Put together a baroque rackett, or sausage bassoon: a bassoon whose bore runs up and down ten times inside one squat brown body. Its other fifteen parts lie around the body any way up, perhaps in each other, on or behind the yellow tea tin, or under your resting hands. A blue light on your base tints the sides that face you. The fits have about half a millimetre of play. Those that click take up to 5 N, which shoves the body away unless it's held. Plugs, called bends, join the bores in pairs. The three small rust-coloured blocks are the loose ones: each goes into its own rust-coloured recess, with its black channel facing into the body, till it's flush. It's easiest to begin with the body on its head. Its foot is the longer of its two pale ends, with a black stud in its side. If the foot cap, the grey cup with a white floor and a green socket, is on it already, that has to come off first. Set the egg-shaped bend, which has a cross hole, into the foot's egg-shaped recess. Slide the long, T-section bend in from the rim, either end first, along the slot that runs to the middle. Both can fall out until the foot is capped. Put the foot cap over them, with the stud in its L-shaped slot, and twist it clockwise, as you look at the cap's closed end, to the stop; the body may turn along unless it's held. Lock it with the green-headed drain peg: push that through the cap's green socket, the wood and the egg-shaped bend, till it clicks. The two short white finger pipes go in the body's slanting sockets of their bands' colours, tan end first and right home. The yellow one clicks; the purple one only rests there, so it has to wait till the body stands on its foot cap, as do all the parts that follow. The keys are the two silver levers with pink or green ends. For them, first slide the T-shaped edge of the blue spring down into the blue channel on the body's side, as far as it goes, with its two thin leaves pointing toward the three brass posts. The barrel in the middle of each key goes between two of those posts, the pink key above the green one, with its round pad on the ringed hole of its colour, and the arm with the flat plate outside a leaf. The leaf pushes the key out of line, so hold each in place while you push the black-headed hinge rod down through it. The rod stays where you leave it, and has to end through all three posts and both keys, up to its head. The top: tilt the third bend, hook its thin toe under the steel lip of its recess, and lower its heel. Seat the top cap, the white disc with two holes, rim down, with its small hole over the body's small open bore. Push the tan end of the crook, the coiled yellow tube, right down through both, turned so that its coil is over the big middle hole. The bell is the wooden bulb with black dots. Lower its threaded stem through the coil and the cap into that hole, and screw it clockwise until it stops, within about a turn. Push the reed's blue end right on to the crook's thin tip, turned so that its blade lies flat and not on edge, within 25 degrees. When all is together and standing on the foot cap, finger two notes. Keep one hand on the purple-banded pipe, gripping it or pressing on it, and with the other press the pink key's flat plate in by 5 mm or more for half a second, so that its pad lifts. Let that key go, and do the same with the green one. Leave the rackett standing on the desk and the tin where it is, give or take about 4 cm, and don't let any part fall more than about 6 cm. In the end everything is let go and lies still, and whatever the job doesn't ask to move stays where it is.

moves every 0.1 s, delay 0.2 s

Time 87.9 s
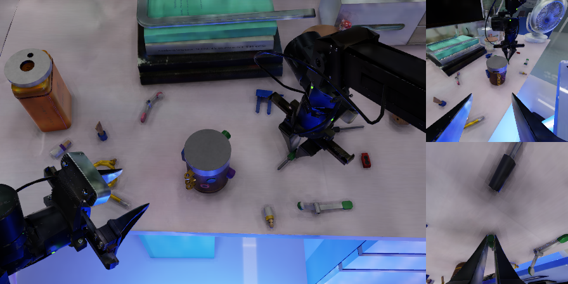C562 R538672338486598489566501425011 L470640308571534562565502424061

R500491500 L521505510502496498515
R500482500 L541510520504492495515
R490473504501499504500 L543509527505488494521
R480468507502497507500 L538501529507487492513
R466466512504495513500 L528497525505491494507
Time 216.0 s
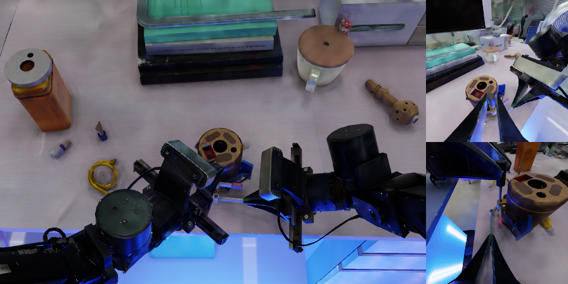C562 R510660310416553507511504599005 L500642317562525575577501436011

R500499502
R501500503
R502501502
R502501501
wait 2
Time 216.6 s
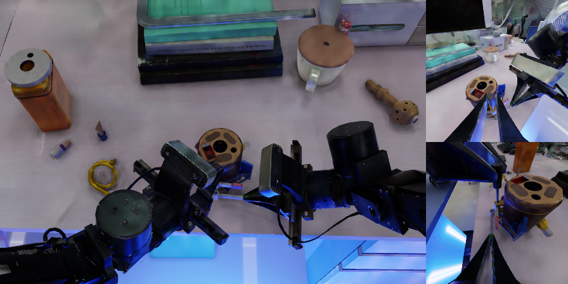C562 R510659311416553508511504599005 L500642317562525575577501436011

hold
hold
hold
hold
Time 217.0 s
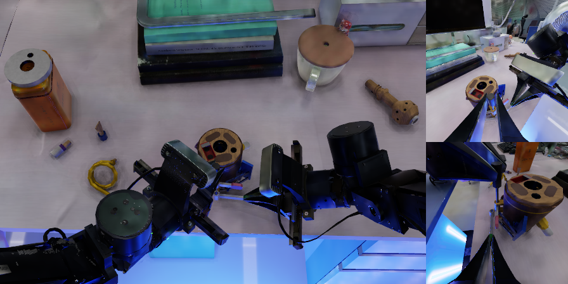C562 R510659311416553507511504599005 L500642317562525575577502436011

hold
R499500500
R499500501501499500500
hold
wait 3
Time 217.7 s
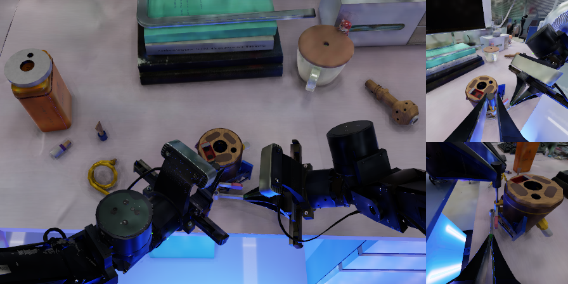C562 R510659311416553507511503599005 L500642317562525575577502436011

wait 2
R500500501
R500500502
R500500503
R501500503
R501500503
R501500503
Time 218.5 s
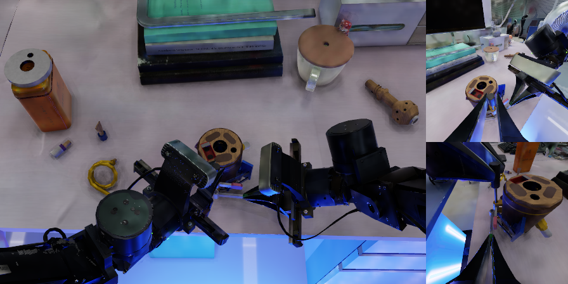C562 R510659312416553507510503599005 L500642317562525575577502436011

R500500504
R501500504
R501500503
R501500504
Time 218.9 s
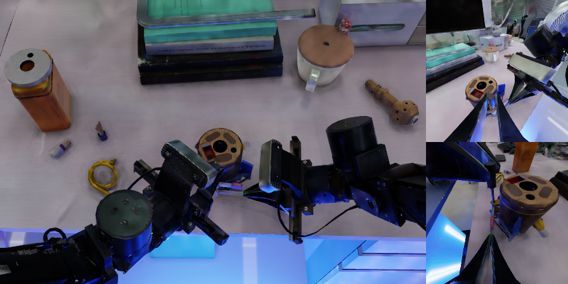C562 R510659313416553507510503599005 L500642317562525575577502436011

R501500505
R501500505
R501500504
R501500503
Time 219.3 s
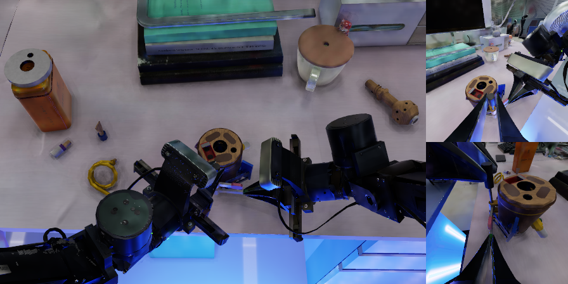C562 R510659314416553506510504599005 L500642317562525574577502436011

R501500503
R501500502
R501500502
R501500502
R501500502
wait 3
L500501500
L500502500
L500503500
L500503500
L499502500
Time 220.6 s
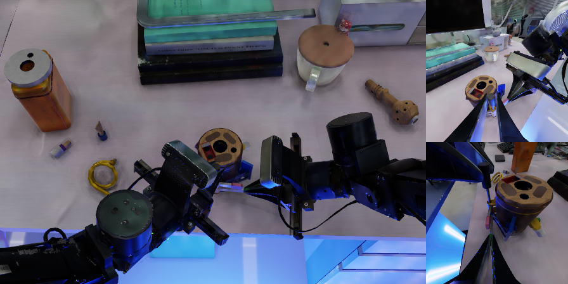C562 R510659314416553507510504599005 L500643317562525574577502436011

L500502500
L500503500
L500504500
L500503500
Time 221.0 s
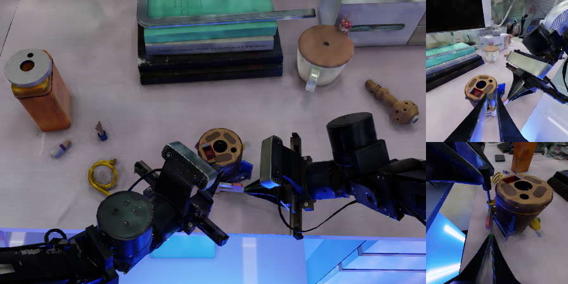C562 R510659314416553507510503599005 L500643317562525574577502436011

L500502500
L499502500
hold
L500502500
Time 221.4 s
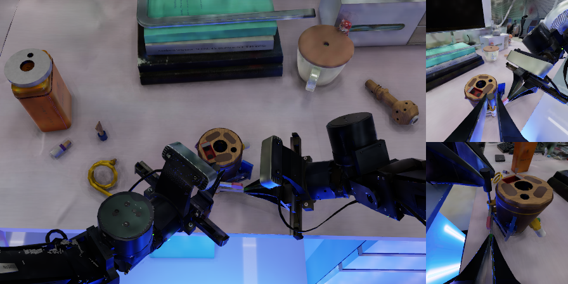C562 R510659314416553507510503599005 L500644317562525575577502436011

hold
hold
hold
hold
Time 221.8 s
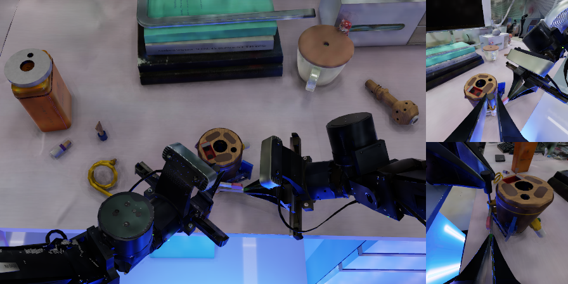C562 R510659314416553507510503599005 L500644317562525574577502436011

L500502500
L500504500
L500505500
L500505500
L500505500
L500505500
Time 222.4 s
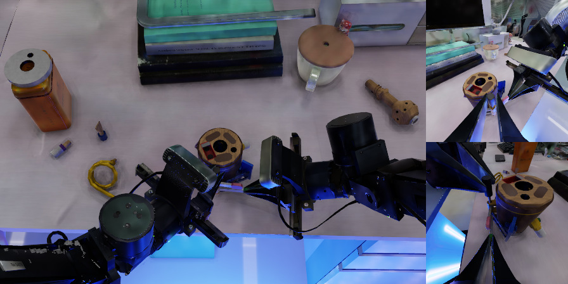C562 R510659314416553507510503599005 L500646317562525574577502436011

L500506500
L500506500
L500505500
L500505500
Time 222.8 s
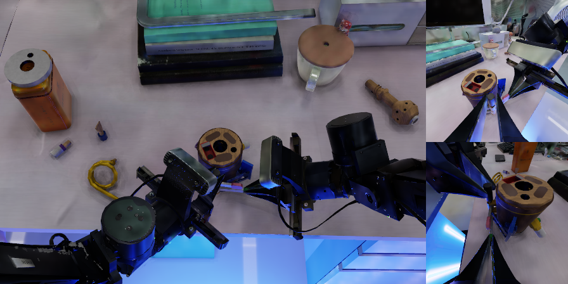C562 R510659314416553507510503599005 L500648317562525574577502436011

L500504500
L500502500
hold
L500502499
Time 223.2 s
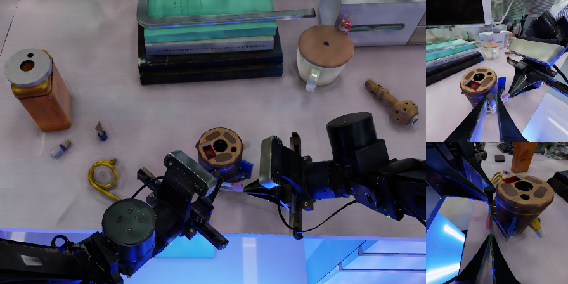C562 R510659314416553507510503599005 L500649317562524575577502436011

L500502499
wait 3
R500500500500500500514 L500501500499500500514
R500500500500500500506 L499502500499500500505
hold
R498499497 L502493501
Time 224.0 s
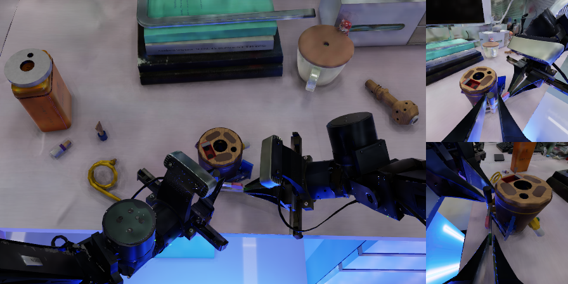C562 R510660315416554508511503599010 L500651317562526574577502436017

R498499497 L502492501502500497500
R499499498 L502493502
R499499498 L501494501
R504496497 L497496497
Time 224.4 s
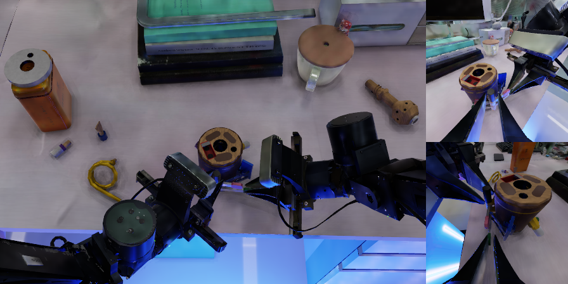C562 R510660315416554508511502599010 L500651317561526574577502436016

R509494497 L493497492
R513493497 L491497489
R513495496 L491498489
R508497497 L494501493
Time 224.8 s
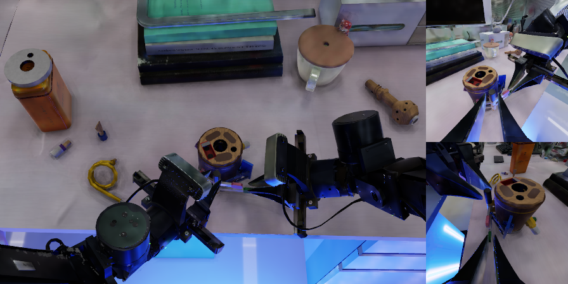C562 R512658315416553508511502599010 L498649315562524575577501436016

R503499497 L497503497
R501500498 L498503499
L499503499
L499502499
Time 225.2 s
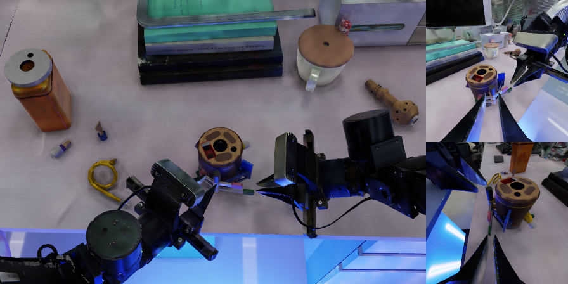C562 R515657314416553508511503599010 L497648313562524575577501436016

L499502499
L499502499
hold
hold
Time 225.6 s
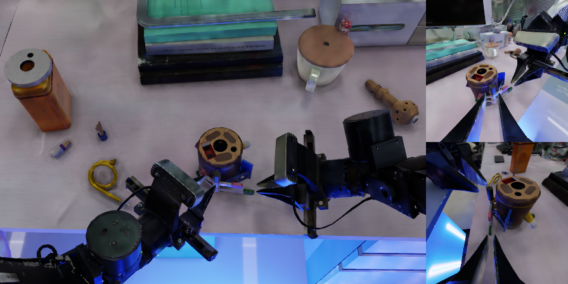C562 R515657314416553507511503599010 L496648313562524575577501436016

hold
R516499505493508495500 L486495496499503502511
R532497510485516489500 L472490492498505503511
R540501514478525483505 L466488492498508504523
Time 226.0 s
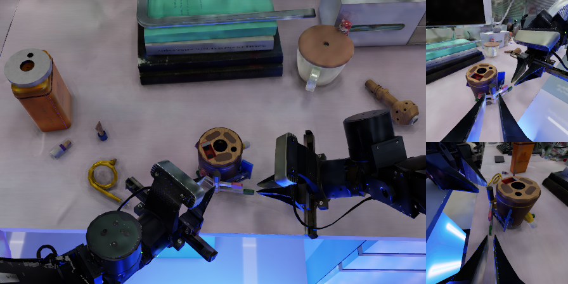C562 R515656314416554507511504599010 L495648313562525574577501436018

R541507514473530479505 L466492492497510506518
R542509513471533478507 L466494492496512507526
R545508514472534478505 L465494491495512507518
R547509514473535477507 L480498492496510505510
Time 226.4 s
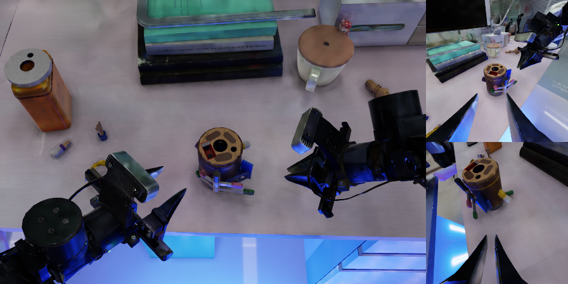C562 R529656322432572515542522588015 L482641312566527570572502431046

R548510513474535476505 L496502493498506503500
R549509513476536475506 L502503496499504501500
R550507513477537474500 L502499499
R552507513479537473507 L502499499
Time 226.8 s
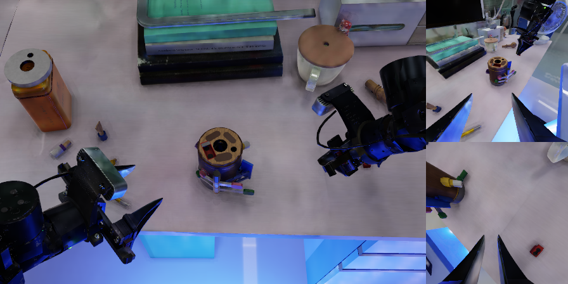C562 R545658330461591512580527553023 L474640310570534563566502425060

R553506512481536471505 L502498500
R535505504487523481500 L501498500
R517503497494511490500 L501498500
R506501496497504496500
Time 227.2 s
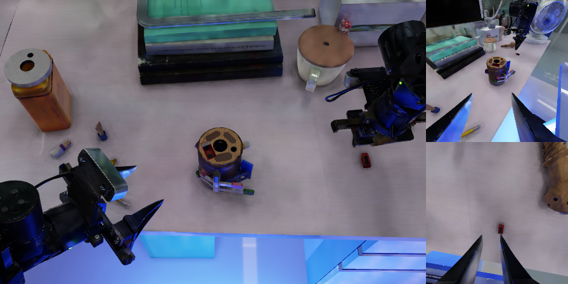C562 R564661338493600499599507510029 L475641309571534562565502424060

R504501499499501497500
R504502499
R504502498
R502502498
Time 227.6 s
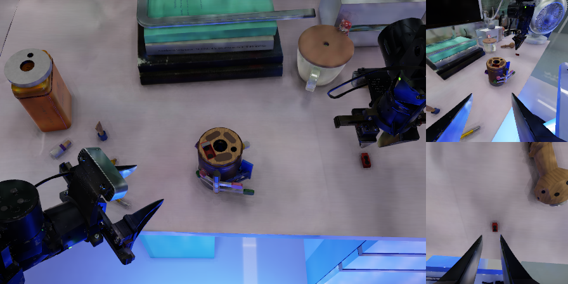C562 R566661337497600496600503505029 L475640309571533562565502424060

R501502498
hold
hold
hold
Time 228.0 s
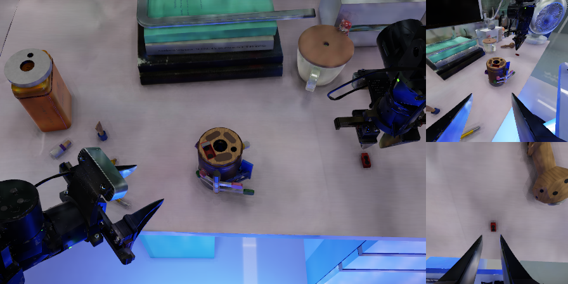C562 R567662337499600496600502505029 L475640309571533562565502424060

hold
R501509500
R501519501
R501521502501501500500
R500518504
R500512505
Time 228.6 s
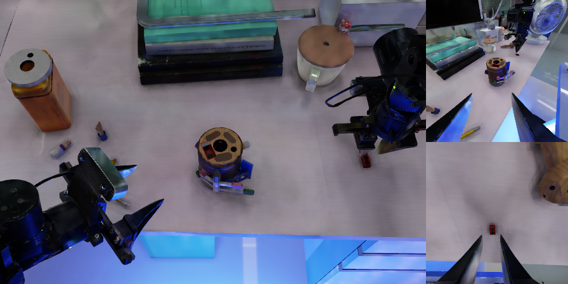C562 R567667336499600494600501505029 L475640309571533562565502424060

R500510504
R500506503
R500504502
R501502502
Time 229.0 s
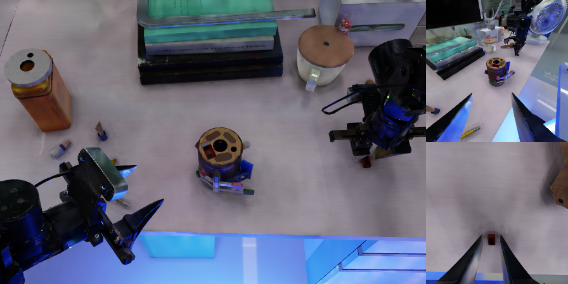C562 R567671336499600495600501504029 L475640309571533562565502424060

R501501502
R500500502501500500494
R500500502501500500494
R500500502501500501487
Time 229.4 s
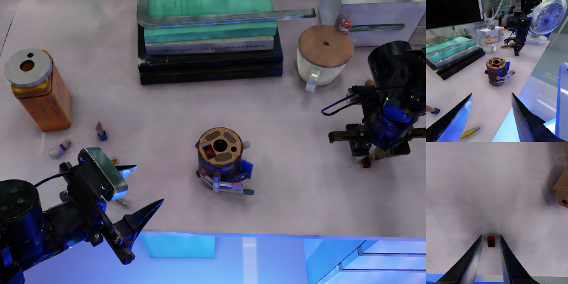C562 R567672336499600495600501504029 L475640309571533562565502424060

R500500502501500501487
R499500501500500501489
R498500501500500501492
R498500500500499501493
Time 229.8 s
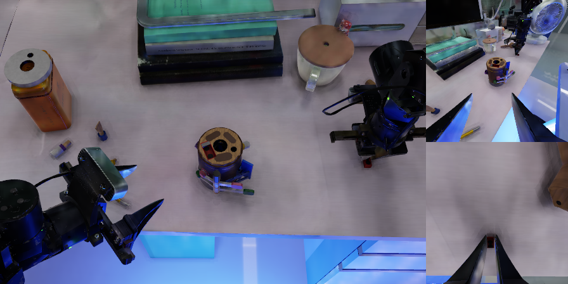C562 R568672337500600496600500503014 L475640309571533562565502424060

R498500500500499501493
R498500500500500501495
R498500500500500501504
hold
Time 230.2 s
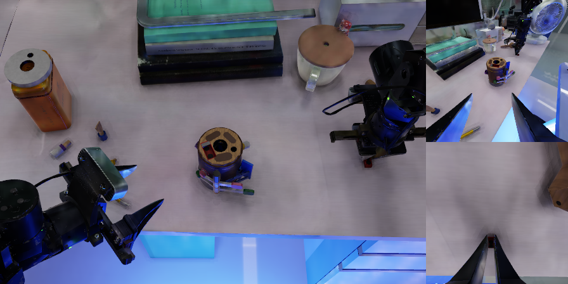C562 R568672337500600496600500503012 L475640309571533562565502424060

hold
hold
hold
hold
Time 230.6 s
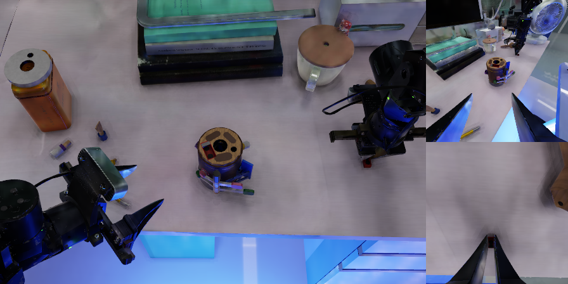C562 R567672337499600496600501503012 L475640309571533562565502424060

hold
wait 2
R501490500 L507490501490496488494
R500480500 L513480502479493476494
R490470497507505503500 L517472504472491469490
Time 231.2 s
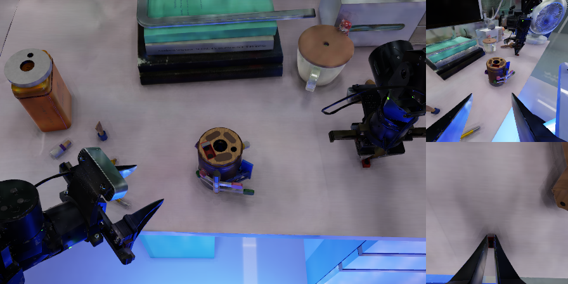C562 R567672337499600496600502504012 L475640309572533561565499424059

R479464494513510506500 L517470505470491467493
R465460493520517515500 L518471504468492467490
R457460495525522521500 L518471504467494468493
R452457495525523528500 L517471504467495468490
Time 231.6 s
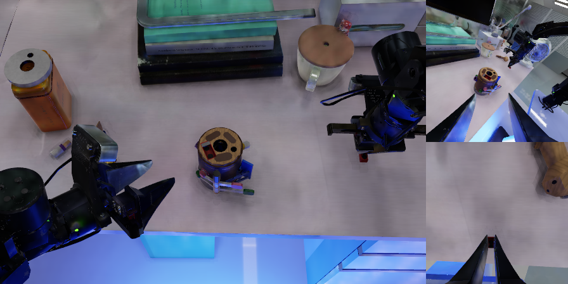C562 R561661335493600506600508497012 L482631310576527559564453439047

R451455497523521531500 L517471503467496468493
R450454496519518536500 L518471503466497469491
R450453496517515538500 L518471503465498469494
R450452495513511541500 L517471503465499470490
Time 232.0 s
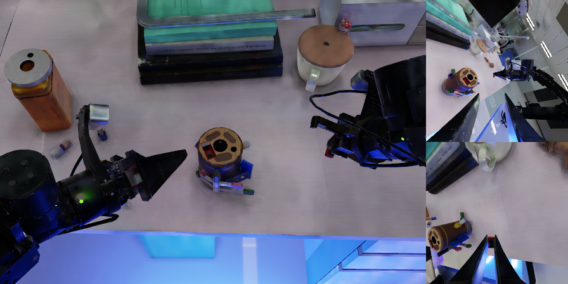C562 R544645331466586539588544481012 L489621311582520554541413471035

R450449495510507543500 L517471503465500471493
R450448495506502544500 L511480502477500481500
R450447494505499544500 L504491500490500491500
R450446492502494544500 L500498500497500497500
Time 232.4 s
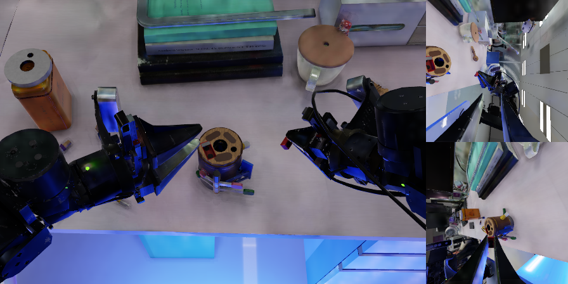C562 R525630327435554553553582480012 L496611312586513549508401512025

R450445490500490544500
R470461495500493529500
R490477499501498514500 L500498501
R501488503502501505500
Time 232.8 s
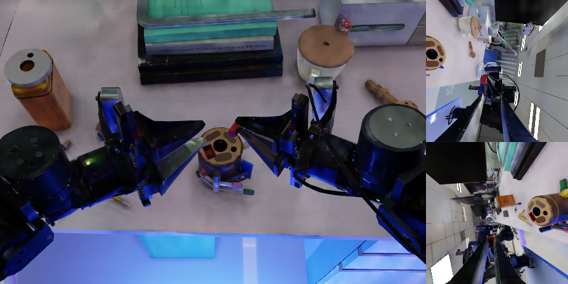C562 R507616324414519548512598482012 L497610311587512547504402518025

R502493503502502502500
R502494503502502501500
R502494503
R501495502
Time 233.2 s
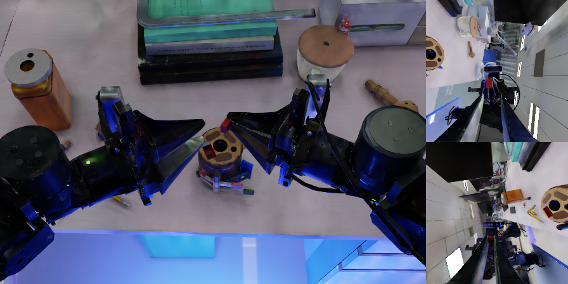C562 R504611323411510545502598481012 L497609311587511548503402517025

R501495502
R501496501
R500498501
hold
hold
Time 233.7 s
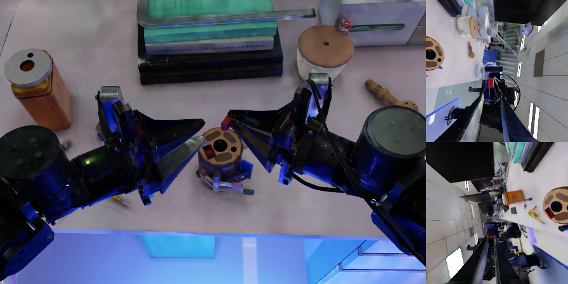C562 R505610323412509546501598482012 L497609312587511548503402517025

hold
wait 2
L507501504499501501500
L513502509
L514501509
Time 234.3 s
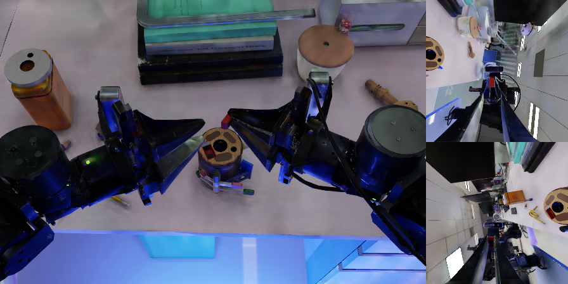C562 R505610324412509546501599483012 L497610312587511548503402518025

L511500506
L508498505
L506498504
L505498503
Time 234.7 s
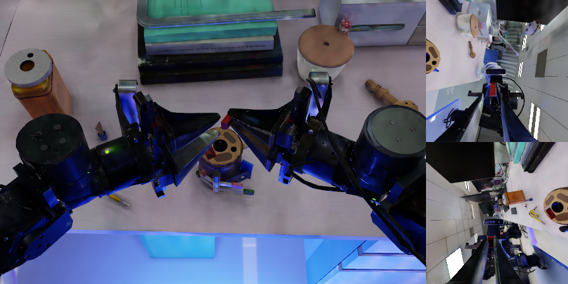C562 R504610324412509546501598483012 L502611315588513546504402519025

L503498502
L502498502500500500494
L501498501500500500494
L500499500500500500488
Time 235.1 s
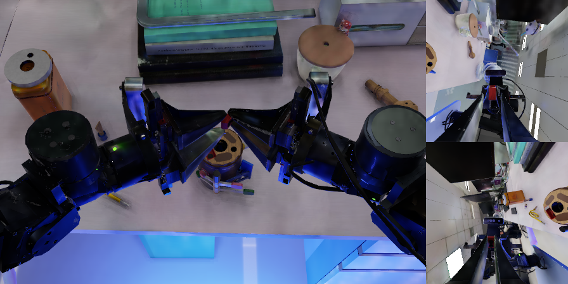C562 R504610324412509546501598483012 L503611315588513547504402519025

L500500500500500500489
L500500500500500500491
L500500500500500500493
L500500500500500500495
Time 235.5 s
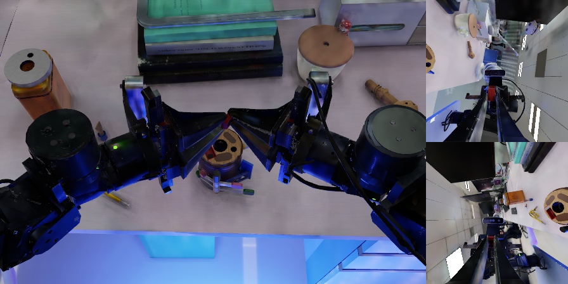C562 R504610324412508546500599483012 L504611316588512547504402518012

L500500500500500500495
L500500500500500500504
hold
hold
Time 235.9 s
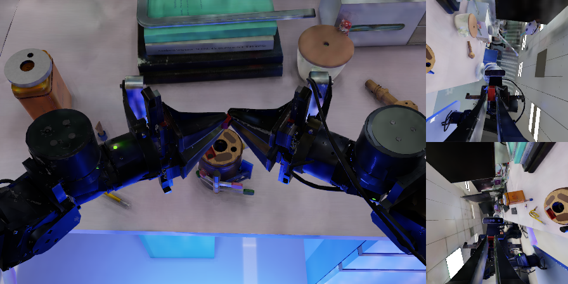C562 R504610324412508546500599483012 L504610316588512547504402518012

hold
R501500500500500500514
R501500499500500500512
R503500498500500500507
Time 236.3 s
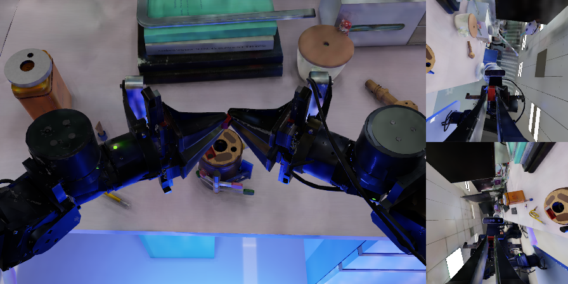C562 R504610324412508546500599483013 L504610316588512547504402518012

R504500497
R511500493
R517501490
R523506484503499497500 L499500500
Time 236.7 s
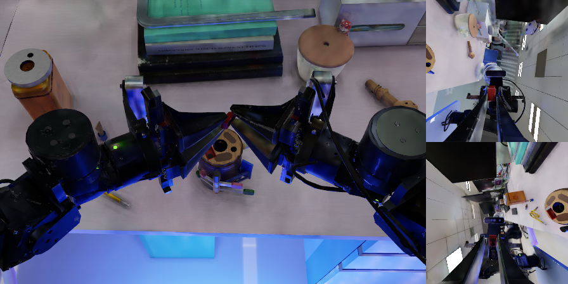C562 R506609323412508547500599484022 L504610316588512547504402518012

R526512480506499494500
R522516482518499483509
R516518485529499473509
R515522486535498467513 L499512502492494515500
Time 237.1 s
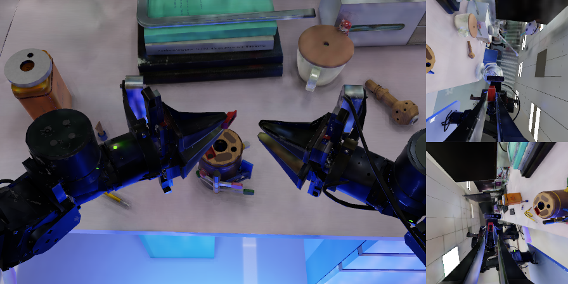C562 R515610318413509548505600492024 L504610316588512547504402518012

R517526486536498465509 L497525505483488531500
R519527485536497464512 L494536507482486543500
R519527485536496464508 L490545507483487549500
R519527484535494463512 L488547505486491553500
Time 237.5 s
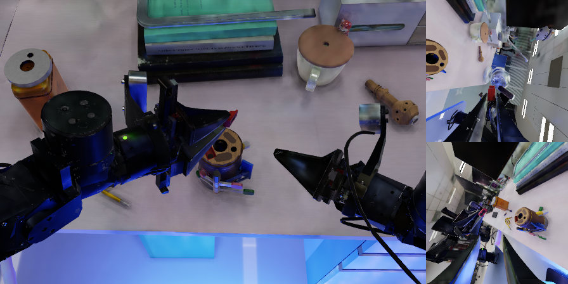C562 R520615311417520552541585534040 L504612317578535551522407530012

R519528484534493462508 L486542503490494554500
R519528484532491462512 L485537502494498554500
R519528484531490461508 L483532501496501554500
R512520490519494475505 L482526501498505554500
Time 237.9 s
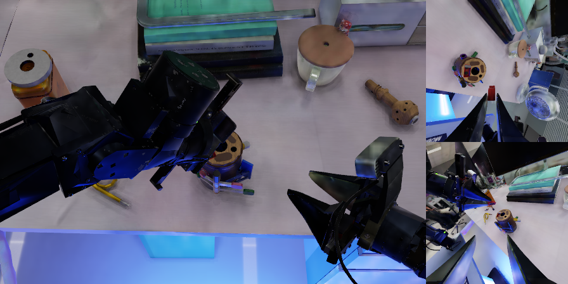C562 R526623304424530558565536567054 L504625320536580548567442546012

R505512496507497488500 L482521501500509554500
R501506499501499496500 L483521501500506536500
R500504499 L485522501500503518500
R500503500 L490512503501500506500
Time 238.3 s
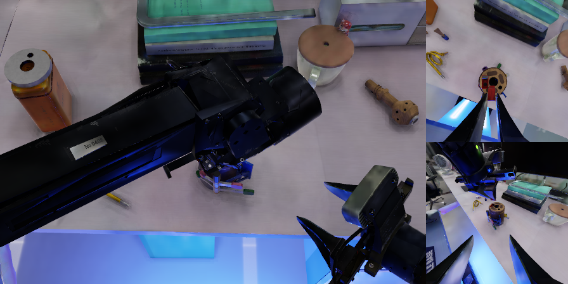C562 R529628300429537560565501576060 L502635321486588545591493541012

R500503499 L494504503502500503500
R500502500 L495499502502500503500
L494498501502500503500
L494498501502500503500
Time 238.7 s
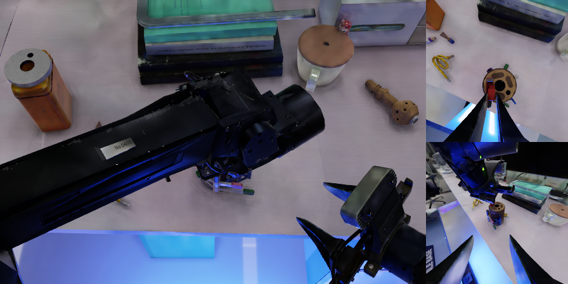C562 R529628300429537560565501576060 L500640321480587544592500540012

L494498501502500503500
L496498500
L497499500
L498499499
